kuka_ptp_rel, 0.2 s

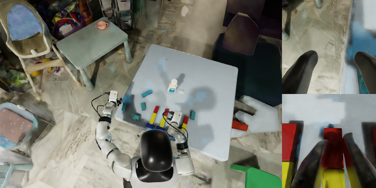R joints -21 -17 0 -22 57 53 -63, 312 -190 20, 70 -30 -64, -39 -92 1, 26. L joints -72 50 -54 45 -69 29 -7, 453 209 58, 74 -17 -65, -23 -97 -1, 46. Camera -37 54 1019, 47 -1 -88, -3 -100 0

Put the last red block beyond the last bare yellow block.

R: PTP_REL {A1 -0.13, A2 0.06, A3 -0.12, A4 0.08, A5 0.35, A6 0.41, A7 -0.21}
R: GRIP(41.7)
L: GRIP(47.7)
